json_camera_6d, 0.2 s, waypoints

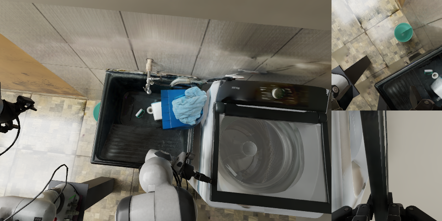R 236 354 1013, 93 35 -8, 0 -22 -98, 22. L -552 30 816, 0 21 98, 62 -77 17, 88. Camera 1749, 0 -22 -98
{"right": {"position": [0.236, 0.354, 1.013], "rotation": [0.364, -0.909, 0.204, -0.004, -0.220, -0.975], "gripper": 0.022}, "left": {"position": [-0.552, 0.030, 0.816], "rotation": [-0.788, -0.601, 0.136, 0.616, -0.770, 0.167], "gripper": 0.088}}

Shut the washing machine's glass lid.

{"right": {"position": [0.233, 0.349, 1.013], "rotation": [0.362, -0.909, 0.206, -0.003, -0.222, -0.975], "gripper": 0.042}, "left": {"position": [-0.552, 0.030, 0.816], "rotation": [-0.788, -0.601, 0.136, 0.616, -0.770, 0.167], "gripper": 0.088}}
